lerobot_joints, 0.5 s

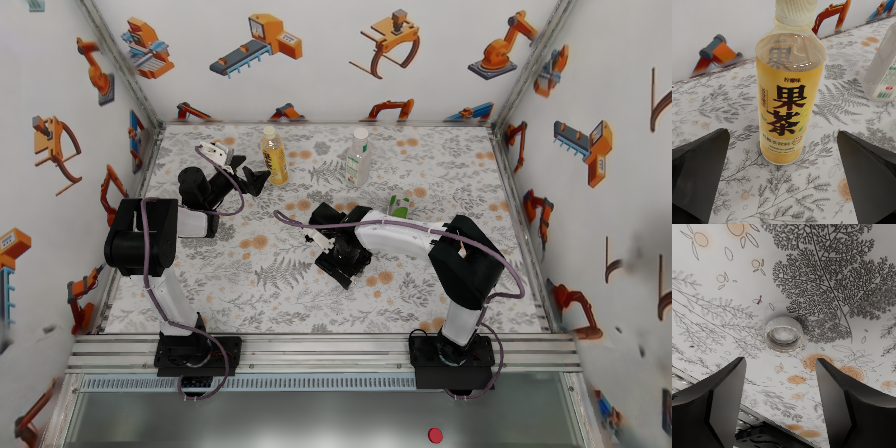R joints 52 102 66 -48 -3 0, 182 -67 42, 3 11 -99, 80 -60 -4, 57. L joints -2 108 42 65 35 -2, 469 198 139, 81 -58 1, -58 -81 8, 89. Camera -168 -19 944, 49 -1 -87, -1 -100 1
{"right_j1.pos": 52.1, "right_j2.pos": 101.6, "right_j3.pos": 66.3, "right_j4.pos": -48.2, "right_j5.pos": -2.6, "right_j6.pos": -0.1, "right_grip.pos": 59, "left_j1.pos": -1.5, "left_j2.pos": 107.7, "left_j3.pos": 42.2, "left_j4.pos": 65.3, "left_j5.pos": 35.2, "left_j6.pos": -2.4, "left_grip.pos": 93}

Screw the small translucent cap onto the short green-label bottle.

{"right_j1.pos": 52.8, "right_j2.pos": 103.1, "right_j3.pos": 67.2, "right_j4.pos": -47.4, "right_j5.pos": -0.4, "right_j6.pos": 0.3, "right_grip.pos": 60, "left_j1.pos": 2.2, "left_j2.pos": 89.1, "left_j3.pos": 39.9, "left_j4.pos": 38.8, "left_j5.pos": 47.8, "left_j6.pos": -17.7, "left_grip.pos": 83}
